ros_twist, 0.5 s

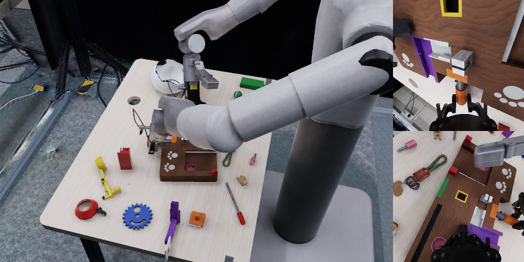R 405 -61 42, -16 56 -82, 78 57 24, 0. L 520 42 24, 38 -41 -83, -20 84 -51, 22. Camera 167 853 984, 17 -67 -72, -97 -24 0

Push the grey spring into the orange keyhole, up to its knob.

right_twist: {linear: {x: 0.000, y: 0.000, z: 0.000}, angular: {x: 0.00, y: 0.00, z: 0.00}}
right_gripper: {position: 0.001}
left_twist: {linear: {x: -0.021, y: -0.006, z: 0.000}, angular: {x: 0.00, y: 0.00, z: 0.00}}
left_gripper: {position: 0.017}
